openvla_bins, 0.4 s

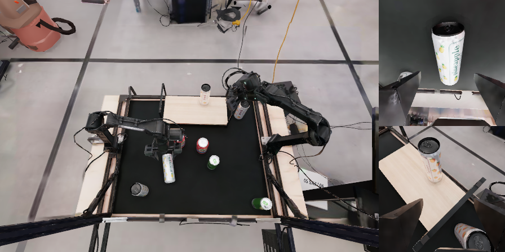R 229 -161 945, -44 -13 89, 72 -64 27, 73. L -128 172 937, 4 76 65, 100 -7 2, 76. Camera 1032, 0 -40 -92

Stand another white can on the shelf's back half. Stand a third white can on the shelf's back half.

202 168 131 119 145 145 244 132 129 130 115 123 114 255
